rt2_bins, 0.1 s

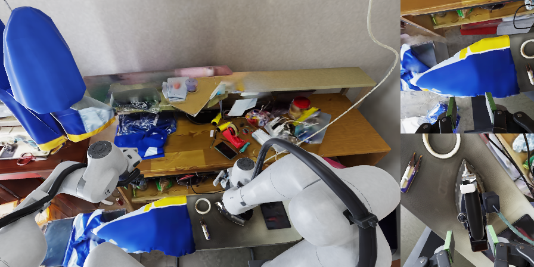R 330 -149 67, 0 0 -100, 83 -55 0, 53. L 348 321 257, 17 0 -99, 1 -100 1, 48. Camera -101 41 1079, 67 -3 -75, -6 -100 -1

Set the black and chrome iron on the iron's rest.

0 128 126 128 128 128 128 98 128 128 128 128 128 128 114
